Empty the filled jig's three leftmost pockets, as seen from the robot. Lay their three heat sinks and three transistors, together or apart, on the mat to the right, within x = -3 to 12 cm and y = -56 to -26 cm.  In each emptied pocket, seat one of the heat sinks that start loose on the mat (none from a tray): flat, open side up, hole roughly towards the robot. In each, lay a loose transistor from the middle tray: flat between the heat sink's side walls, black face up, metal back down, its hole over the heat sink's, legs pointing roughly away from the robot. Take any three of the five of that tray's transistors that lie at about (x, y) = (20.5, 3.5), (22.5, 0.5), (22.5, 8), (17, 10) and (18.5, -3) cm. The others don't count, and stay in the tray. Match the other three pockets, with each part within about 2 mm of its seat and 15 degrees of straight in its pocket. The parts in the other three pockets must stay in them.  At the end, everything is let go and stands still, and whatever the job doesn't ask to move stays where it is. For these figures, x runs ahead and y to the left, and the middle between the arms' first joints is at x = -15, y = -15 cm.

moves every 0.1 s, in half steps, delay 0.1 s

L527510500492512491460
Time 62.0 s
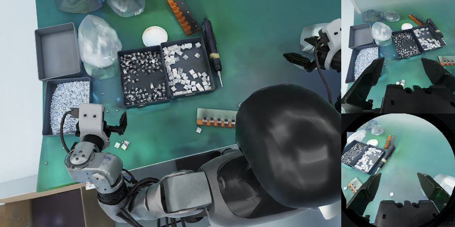C575 R589639338450559563581506558082e608635277 L460641291510558581599500488082e472640231

L554522501483522482460
L577536503475530479460
L584544506474532483469
L573540507478528491482
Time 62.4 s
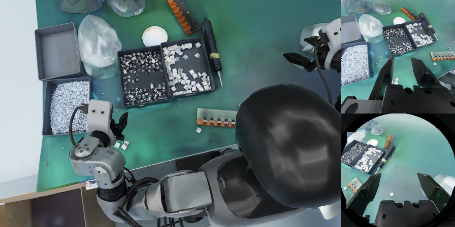C575 R589639338450559563581506558082e608635277 L470646292526565571596488476025e470638231

L557532506482522496493e486478498
L555532505483518501500e479464493
L572536506482520498500
L577540508484520499500
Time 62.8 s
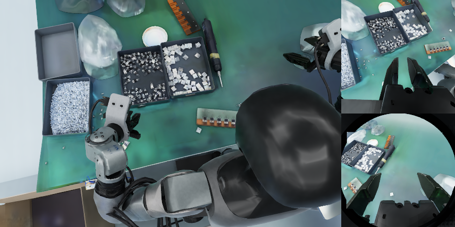C575 R589639338450559563581506558082e608635277 L479653293533573560593486467019e468636233

L575544507482518503500
L570544505482514505500
L566542504482512505500
L568544503484510505500
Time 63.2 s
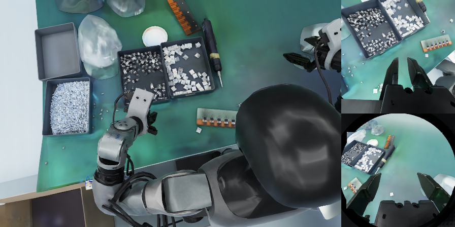C575 R589639338450559563581506558082e608635277 L490661296533580550591487460019e467635238

L571546502485506508500
L581550503487502508500e494486538
L587552503486498510500e499488550
L581546503489494509500
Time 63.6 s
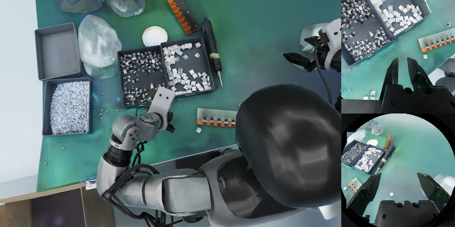C575 R589639338450559563581506558082e608635277 L502669298526586545591493460019e467635246

L578540498490492505500
L569538493491486508500
L573536494496482507500
L587538492498474506500
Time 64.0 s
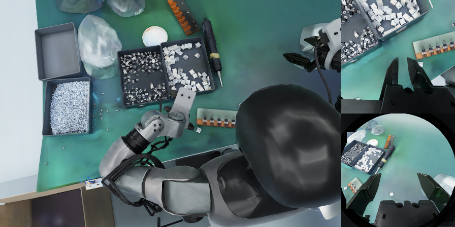C575 R589639338450559563581506558082e608635277 L515676299518588544594497467019e472638255

L592538494504464508500
L569536501508464509500
L546532500511468506500
L515518505509480505500
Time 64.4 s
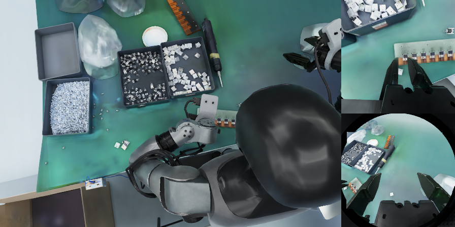C575 R589639338450559563581506558082e608635277 L529683297507588548599500485019e484648258

L509504505506492502500
L502496507
L505494504
L507492504
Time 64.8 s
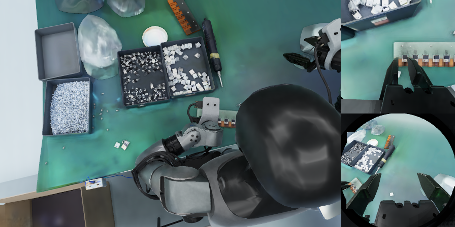C575 R589639338450559563581506558082e608635277 L529684297504587549599502489019e487650257

L508492502
L506494502
L504496499
L504498501
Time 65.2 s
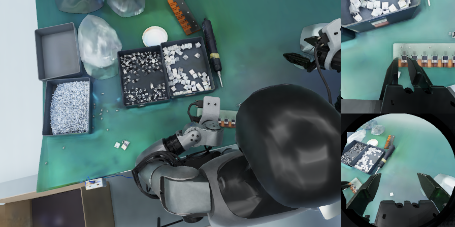C575 R589639338450559563581506558082e608635277 L530684298504586550599501489019e487650257

hold
hold
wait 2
L503506497500496500500
L506512495500494500500
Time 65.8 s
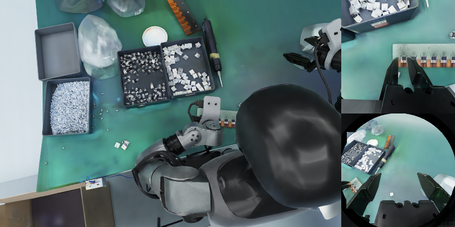C575 R589639338450559563581506558082e608635277 L530683298505586550599501489019e487651257

L501518496500494500500
L498520499
L497516501
L496514501
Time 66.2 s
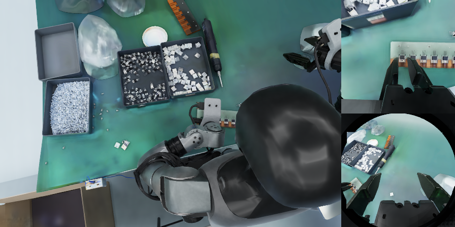C575 R589639338450559563581506558082e608635277 L531686297504586550600500491019e488652256

L498508499
L498506499
L496504499
L496504499
